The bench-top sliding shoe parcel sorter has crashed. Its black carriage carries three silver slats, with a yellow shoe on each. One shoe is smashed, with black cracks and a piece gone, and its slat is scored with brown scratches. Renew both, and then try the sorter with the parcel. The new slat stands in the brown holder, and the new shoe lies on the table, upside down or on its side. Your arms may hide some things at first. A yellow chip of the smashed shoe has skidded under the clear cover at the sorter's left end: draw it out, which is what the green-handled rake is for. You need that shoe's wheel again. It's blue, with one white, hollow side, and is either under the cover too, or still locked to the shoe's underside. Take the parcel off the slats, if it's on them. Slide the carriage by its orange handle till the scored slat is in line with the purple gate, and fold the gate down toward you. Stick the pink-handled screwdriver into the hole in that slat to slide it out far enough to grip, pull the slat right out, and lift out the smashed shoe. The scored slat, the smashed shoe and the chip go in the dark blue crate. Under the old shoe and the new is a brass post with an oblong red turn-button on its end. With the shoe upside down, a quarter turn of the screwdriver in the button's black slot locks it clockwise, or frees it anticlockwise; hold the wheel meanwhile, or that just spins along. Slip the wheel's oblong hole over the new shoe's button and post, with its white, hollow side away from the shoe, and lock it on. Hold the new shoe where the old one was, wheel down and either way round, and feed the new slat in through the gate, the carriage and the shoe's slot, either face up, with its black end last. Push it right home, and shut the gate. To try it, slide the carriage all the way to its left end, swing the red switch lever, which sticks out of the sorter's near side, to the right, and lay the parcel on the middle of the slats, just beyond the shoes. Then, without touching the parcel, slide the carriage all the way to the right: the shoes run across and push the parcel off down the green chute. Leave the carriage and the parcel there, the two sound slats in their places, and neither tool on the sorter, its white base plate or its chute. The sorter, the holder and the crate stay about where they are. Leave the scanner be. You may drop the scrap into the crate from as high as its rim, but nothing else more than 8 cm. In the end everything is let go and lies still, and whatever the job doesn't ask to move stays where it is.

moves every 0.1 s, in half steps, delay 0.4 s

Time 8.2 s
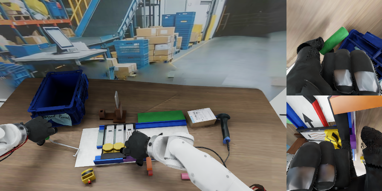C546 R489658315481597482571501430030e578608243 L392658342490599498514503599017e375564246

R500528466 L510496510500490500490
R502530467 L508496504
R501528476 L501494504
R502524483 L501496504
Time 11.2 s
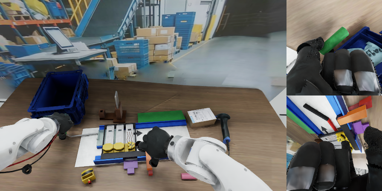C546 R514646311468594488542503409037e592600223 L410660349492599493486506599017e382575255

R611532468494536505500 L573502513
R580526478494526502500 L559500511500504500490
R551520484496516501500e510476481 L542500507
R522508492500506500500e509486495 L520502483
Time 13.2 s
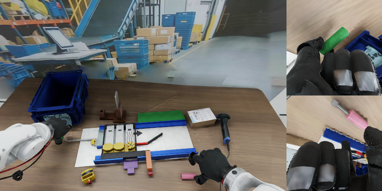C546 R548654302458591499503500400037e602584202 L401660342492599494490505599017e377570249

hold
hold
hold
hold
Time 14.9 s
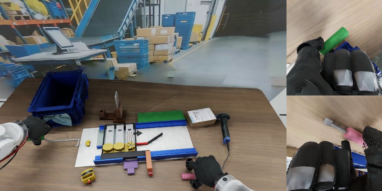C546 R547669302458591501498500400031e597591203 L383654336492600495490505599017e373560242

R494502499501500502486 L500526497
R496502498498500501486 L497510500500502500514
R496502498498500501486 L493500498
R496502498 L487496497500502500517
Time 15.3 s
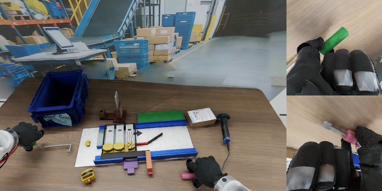C546 R547669303458591502498501400017e596591203 L377661334492599494490505599017e373561241

R496502498 L487496497498500501508
R496502498 L494472499498500501507
R496502498 L504448502500500500505
L529450510503506495505
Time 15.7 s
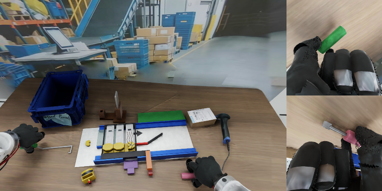C546 R547669303458591501498501400017e596592203 L376661333492599494491505599030e372560241

R496502498 L554470512501512489500
L591490516500520482505
L613498521502524477500
L630504522501528473500
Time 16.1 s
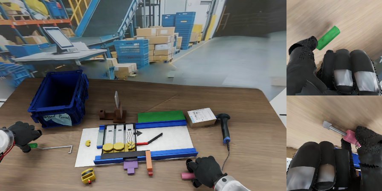C546 R547669303458591501498501400017e596592203 L378654333493600494492506600036e372558240

L630504522501528473500
L626504523501526476505
L624504522501526476505
L610502520502522477500e527552527
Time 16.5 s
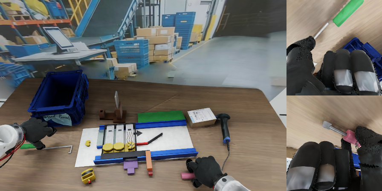C546 R547669303458591501498501400017e596592203 L399654336508599493510506599040e373561242

L593502519500520482500e528548524
L564504512500512487500
L540502508501508492500
L518498506
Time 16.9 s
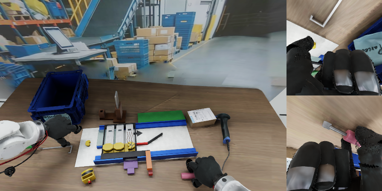C546 R547669303458591501498501400017e596592203 L423655340523597491529502596044e377568248

L507498505
L501500504
hold
hold
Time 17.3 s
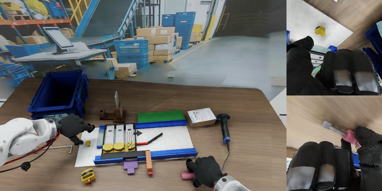C546 R547669303458591501498501400017e596592203 L433655341529595489535500594044e380574251

hold
hold
hold
hold
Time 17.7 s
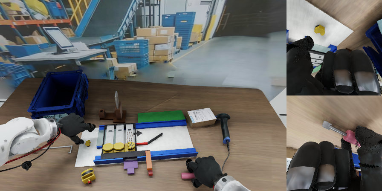C546 R547669303458591501498501400017e596592203 L433655342529595490533499594044e380574250

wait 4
L502508496500482500500
L501516492500466500500
L505530478497456500500
L505534478497448500500
L511540478497462500495
L516544482497480500495
L510540490499490498500
L506534492
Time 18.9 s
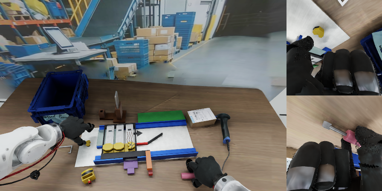C546 R547669303458591501498501400017e596592203 L432659341530595500503499600044e380576248

L501524494498500501494
L500514497498500501494
L499508498500500500485
L499506498500500500487
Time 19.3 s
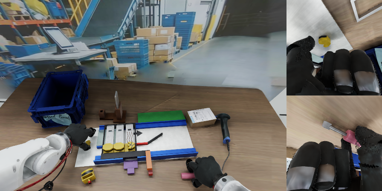C546 R547669303458591501498501400017e596592203 L434667339531595503494499600042e382580247

L497504497498500501484
L497506497498498501489
L496506495498498501490
L496506495497500500490
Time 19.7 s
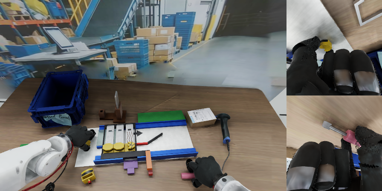C546 R547669303458591501498501400017e596592203 L435668339531595502495499600023e383581247

L496506495497500500490
L496506495
L496506495
L496506495
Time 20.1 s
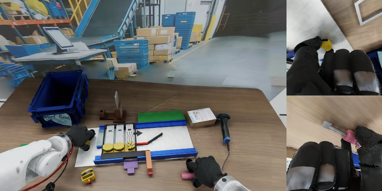C546 R547669303458591501498501400017e596592203 L435668339531595502495499600023e383581247

L496506495
L496506495
L496504495
L496504495
L497506497
L497506497
L496504495
L489470493
L481438492
L474392500
L473368504
L466360525506498501490
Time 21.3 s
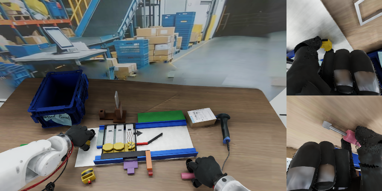C546 R547669303458591501498501400017e596592203 L434667338531595500494502600023e381578246

L465364539507498499490
L458380566510494500490
L452396586511488501490
L449426607510486500490
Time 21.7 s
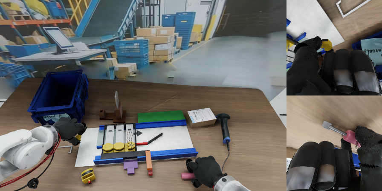C546 R547669303458591501498501400017e596592203 L428645338531595500493502600023e375568243

L446446620510488500490
L441472624509490498490
L440486625509490498490
L444502611506490498490
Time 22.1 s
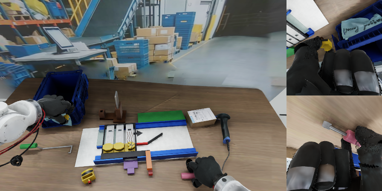C546 R547669303458591501498501400017e596592203 L416626356530595507485497599023e376565248

L452510596506492498490
L470534564504494499490e548530551
L485554536e542530535
L499552514
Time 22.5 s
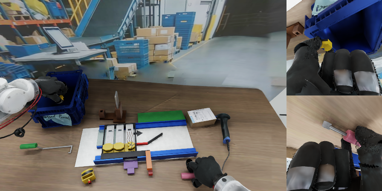C546 R547669303458591501498501400017e596592203 L405625376530595512479494598023e382571258

L501540504
L501516502
L503504500
L504496502
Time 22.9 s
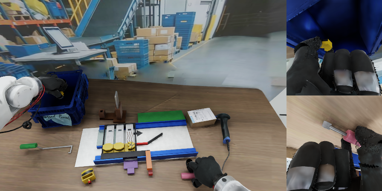C546 R547669303458591501498501400017e596592203 L401635385529594514476493597023e390575267

L504496502
L504496502
L503494503
L503496503
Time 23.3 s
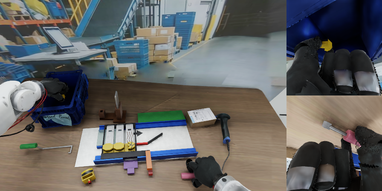C546 R547669303458591501498501400017e596592203 L401637385530594515477492597023e391577268

L501496502
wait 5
R493470501 L494500499500500500514
R488436502 L492498499
R458422522511500507490 L489498499500500500507
R429428533520500515490 L489498499
R402436542523500522490 L496474495500500500505
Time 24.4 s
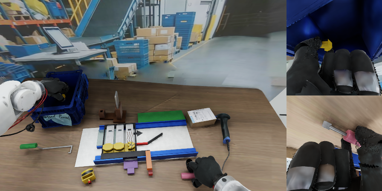C546 R546668302458591500498499400017e596591203 L401637385530594514477492597023e391577267

R390438549526500525490 L503446495
R383438550526500525490 L526446476500494487500
R383442550526500522490 L548458455500490472500
R383442550526500522490 L571474426497490461500
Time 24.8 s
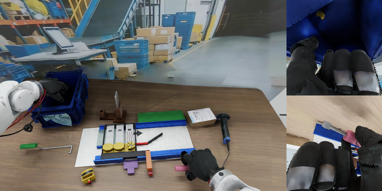C546 R531652309448585512497512401017e592595203 L400634384530594514477493597034e389576265

R385442549526500525490 L582478411496488457500
R386442550526500525490 L587480405496488457500
R386442550525500524490 L589480403494488455500
R383442550526500522490 L590480405494488455500
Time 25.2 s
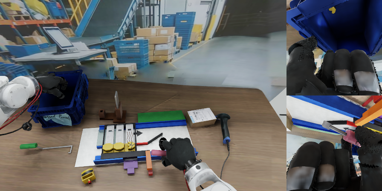C546 R511642318437574526493528404017e581604207 L409625377546587517469498595035e384574257

R383442550526500522490 L590482405496488457500
R396450544522498521490 L589482403494490455500
R411456540520498517490 L590482402493490457500
R438470528515500511490 L579486414495490463500e495496453
